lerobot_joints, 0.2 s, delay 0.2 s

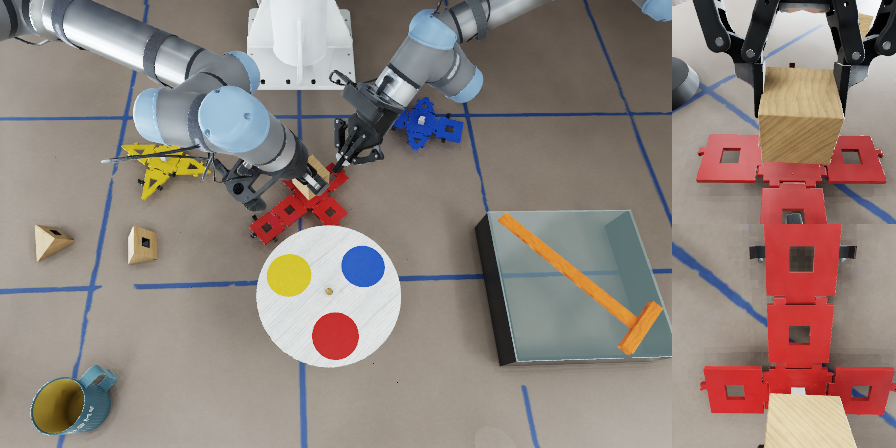R joints 34 -43 78 -72 134 122, 418 16 102, -27 32 -91, -77 -64 0, 53. L joints -15 -111 -91 -153 -76 -28, 373 76 53, 45 -54 -71, -77 -64 0, 0. Camera 846 8 819, -41 7 -91, 5 100 5
{"right_j1.pos": 34.0, "right_j2.pos": -43.0, "right_j3.pos": 77.6, "right_j4.pos": -72.1, "right_j5.pos": 134.0, "right_j6.pos": 122.4, "right_grip.pos": 60, "left_j1.pos": -14.7, "left_j2.pos": -110.9, "left_j3.pos": -91.0, "left_j4.pos": -152.9, "left_j5.pos": -76.5, "left_j6.pos": -27.9, "left_grip.pos": 0}

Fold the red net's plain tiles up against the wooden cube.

{"right_j1.pos": 34.0, "right_j2.pos": -42.4, "right_j3.pos": 76.1, "right_j4.pos": -72.3, "right_j5.pos": 134.5, "right_j6.pos": 119.5, "right_grip.pos": 14, "left_j1.pos": -14.6, "left_j2.pos": -110.9, "left_j3.pos": -91.0, "left_j4.pos": -153.0, "left_j5.pos": -76.5, "left_j6.pos": -27.9, "left_grip.pos": 0}
